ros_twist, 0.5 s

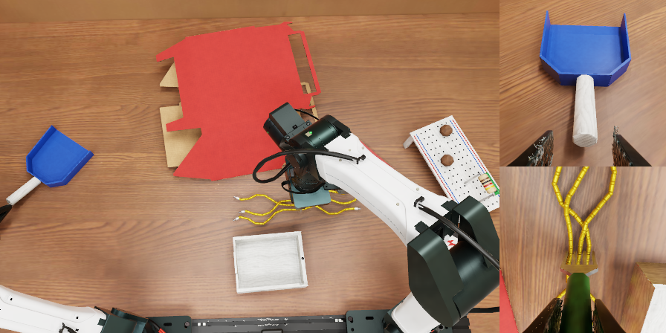R 259 -76 94, -2 -2 -100, -99 -13 3, 17. L 263 547 62, 68 -51 -53, -59 -81 1, 39. Camera 29 36 910, 33 -1 -94, -3 -100 0

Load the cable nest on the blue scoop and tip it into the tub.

right_twist: {linear: {x: 0.000, y: 0.000, z: 0.004}, angular: {x: 0.01, y: -0.01, z: 0.13}}
right_gripper: {position: 0.000}
left_twist: {linear: {x: 0.000, y: 0.000, z: 0.000}, angular: {x: 0.00, y: 0.00, z: 0.00}}
left_gripper: {position: 0.040}
